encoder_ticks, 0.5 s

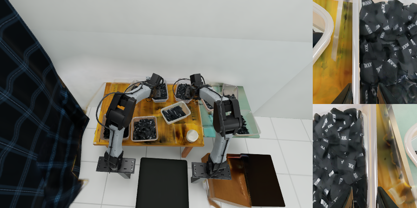R joints 14 114 79 -26 6 25, 471 -170 66, 49 1 -87, -20 -97 -12, 26. L joints -24 118 84 -27 -9 -30, 464 88 60, 50 -5 -87, 11 -99 12, 27. Camera -163 42 969, 52 2 -86, 6 -100 1
2204,3345,2947,1754,2121,2334,26,1776,3393,2999,1745,1943,1711,27

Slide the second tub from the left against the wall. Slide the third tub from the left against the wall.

2199,3348,2925,1760,2111,2321,26,1782,3394,2976,1750,1946,1714,26
